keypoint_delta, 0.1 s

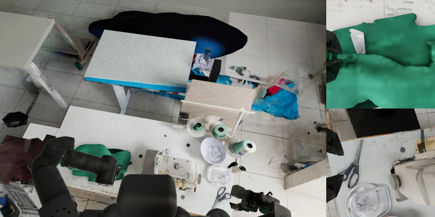R 356 1187 93, -28 95 12, 38 0 92, 36. L -292 1339 266, -10 97 22, 17 -20 97, 9. Camera 1401, 0 89 46, 100 0 0

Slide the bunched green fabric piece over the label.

R500500500502500504498500495 L502489503493501492499498509
